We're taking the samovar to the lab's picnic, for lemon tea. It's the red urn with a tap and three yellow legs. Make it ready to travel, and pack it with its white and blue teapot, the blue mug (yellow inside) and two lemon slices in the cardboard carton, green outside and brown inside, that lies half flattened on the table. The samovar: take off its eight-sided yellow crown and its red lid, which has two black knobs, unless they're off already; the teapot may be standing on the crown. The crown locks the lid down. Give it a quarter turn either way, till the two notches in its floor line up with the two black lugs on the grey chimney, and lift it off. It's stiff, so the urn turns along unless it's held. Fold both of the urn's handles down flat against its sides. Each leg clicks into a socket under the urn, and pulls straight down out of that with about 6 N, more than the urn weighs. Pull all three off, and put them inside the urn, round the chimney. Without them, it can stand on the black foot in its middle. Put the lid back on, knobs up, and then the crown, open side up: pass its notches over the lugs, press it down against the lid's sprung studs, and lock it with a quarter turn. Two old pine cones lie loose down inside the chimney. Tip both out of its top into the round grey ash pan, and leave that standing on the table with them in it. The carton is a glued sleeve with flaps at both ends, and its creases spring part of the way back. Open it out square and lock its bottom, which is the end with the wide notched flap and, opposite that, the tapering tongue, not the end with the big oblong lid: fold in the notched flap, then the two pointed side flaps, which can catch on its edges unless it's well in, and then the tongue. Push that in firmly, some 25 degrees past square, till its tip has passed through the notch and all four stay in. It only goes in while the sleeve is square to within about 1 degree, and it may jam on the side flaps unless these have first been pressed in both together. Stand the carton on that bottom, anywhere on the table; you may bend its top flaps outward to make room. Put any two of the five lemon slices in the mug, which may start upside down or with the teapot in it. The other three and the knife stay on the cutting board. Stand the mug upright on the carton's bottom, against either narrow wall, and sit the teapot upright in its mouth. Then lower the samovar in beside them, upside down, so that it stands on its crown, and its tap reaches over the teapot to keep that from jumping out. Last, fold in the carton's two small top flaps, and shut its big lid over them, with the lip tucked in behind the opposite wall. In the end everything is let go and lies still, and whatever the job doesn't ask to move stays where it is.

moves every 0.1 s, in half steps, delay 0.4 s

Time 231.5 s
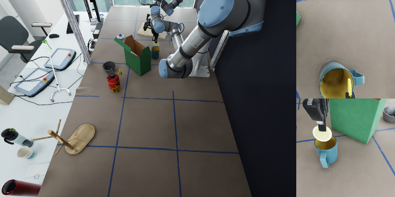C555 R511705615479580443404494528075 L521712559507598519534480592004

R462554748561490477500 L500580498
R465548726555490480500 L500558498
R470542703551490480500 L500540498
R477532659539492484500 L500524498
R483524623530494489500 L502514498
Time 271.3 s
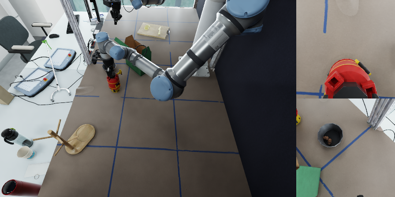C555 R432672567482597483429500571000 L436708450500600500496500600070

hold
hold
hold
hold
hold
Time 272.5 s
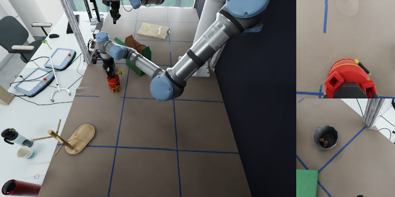C555 R430672569482597482432501574000 L435708450500600500496500600064

L502502502500500500460
hold
hold
hold
hold
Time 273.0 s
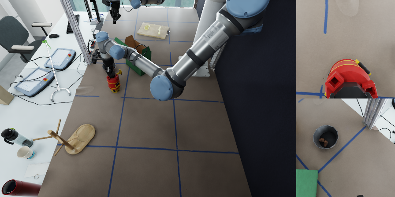C555 R430672569482597482432501574000 L435708450500600500497500600051

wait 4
L500472498500506498490
L500442498500510498490
L500386498500520498490
L494332500500526500490
L494294502500532502490
L496272500500536502490
L496262500500538502490
L498256500500540502490
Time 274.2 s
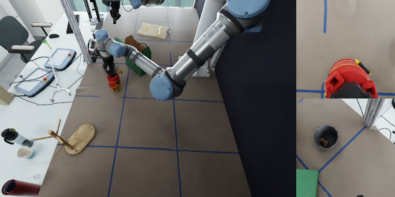C555 R430672569482597482432501574000 L436702450501600499500501600051

L500254500502540502490
L500254500502540500490
L507256514500546500490
L513258527500552500490
L533286569500564502490
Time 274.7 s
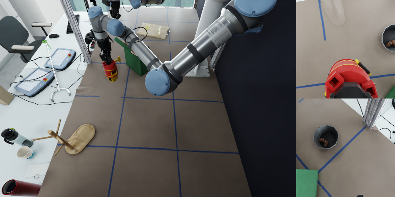C555 R430672569482597482432501574000 L435670451501600499519500598051

L552312604500576502490
L572364645500586502490
L587408675500592500490
L598446694500594500490
L603472706500596500490
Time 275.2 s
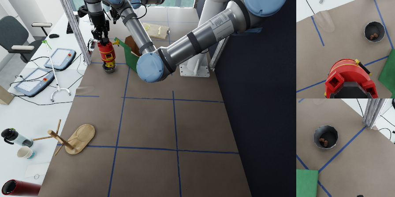C555 R430672569482597482432501574000 L437635454501600500543500590051

L607484712500596500490
L607490714500596502490
L609492714500596502490
L607494716500596502490
L600514702500590500490
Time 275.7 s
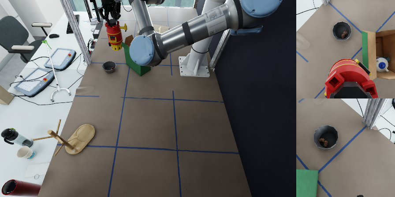C555 R430672569482597482432501574000 L449622480501600500579500561051

L594532690500586500490
L570558641500564500490
L548578596500544500490
L526580555500524500490
L513576529500512500490
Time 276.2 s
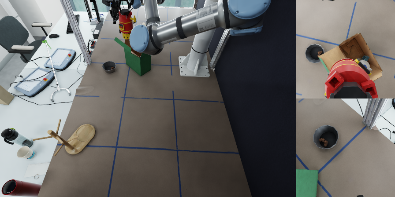C555 R430672569482597482432501574000 L465622512500600500599500516051

L504558512
L500538504
L500520502
L498510500
hold
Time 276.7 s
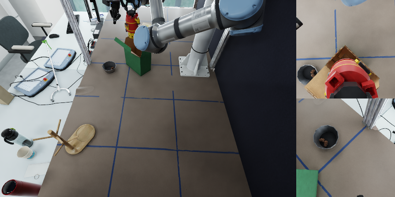C555 R430672569482597482432501574000 L473632526501600500600499494051

hold
hold
L500496500
L500496500
L500496500
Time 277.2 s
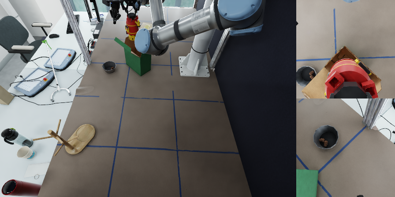C555 R430672569482597482432501574000 L473636527501600500600499493051

L500496500
L500496500
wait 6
L500520500
L500540500498498502490
L500572500
L502598498
L502618498
L504628498
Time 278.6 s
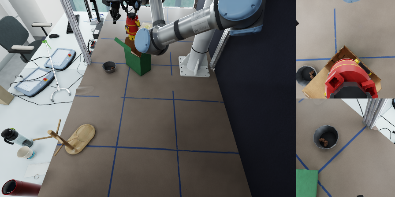C555 R430672569482597482432501574000 L473636527500600500600500493051

L504636500
L504640500
L504642500
L502644498
L504646498
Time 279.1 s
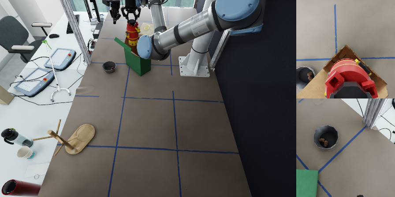C555 R430672569482597482432501574000 L473650527500600499600500494051

L504646498
L504646498
L504646498
L504638498
L504628498
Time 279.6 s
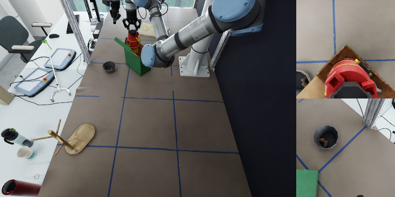C555 R430672569482597482432501574000 L473670527500600499600500494051

L504606496
L506586496
L506570496
L506558496
L504542496
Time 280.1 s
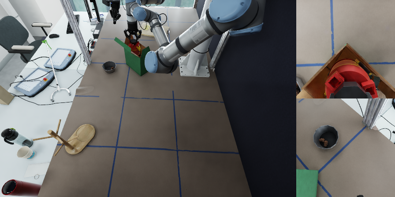C555 R430672569482597482432501574000 L473691527500600499600500494051

L504528498
L502518498
L502512498
L502508498498500500514
L502504498498500500511
